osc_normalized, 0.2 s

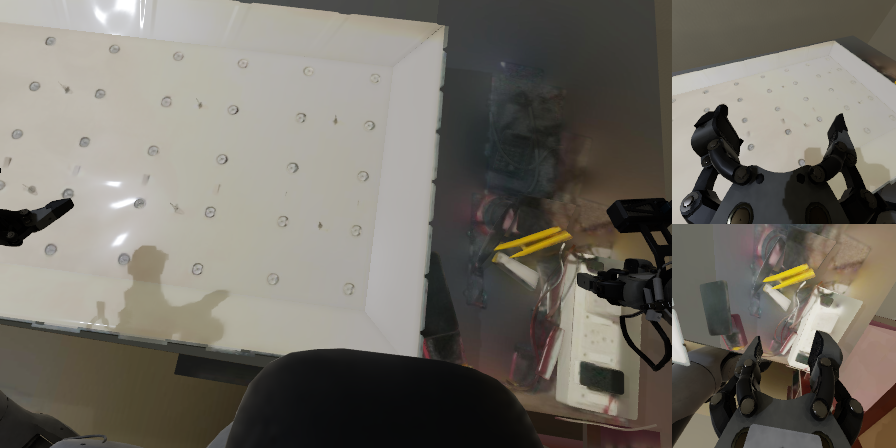R 355 -362 219, 32 12 -94, 23 -97 -5, 67. L 352 454 334, 89 -35 -27, -36 -93 2, 121. Camera 191 23 879, 27 4 -96, 15 -99 0

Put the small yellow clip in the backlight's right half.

[-0.079, 0.120, -0.112, -0.028, 0.107, -0.005, -0.10, 0.000, 0.000, 0.000, 0.000, 0.000, 0.000, -1.00]
